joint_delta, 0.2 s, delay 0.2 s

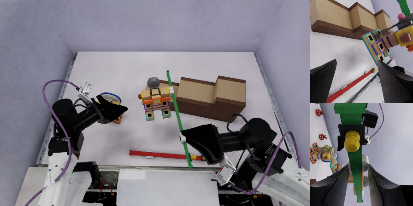R joints 48 31 28 4 -52 -87, 85 -48 299, -16 99 1, 3 0 100, 30. L joints 3 36 28 -9 47 -38, 227 182 222, 70 -68 -20, -33 -56 76, 71. Camera -110 32 836, 51 2 -86, 1 -100 -2

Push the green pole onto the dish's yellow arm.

R500496499514500492470 L462419446448299669499
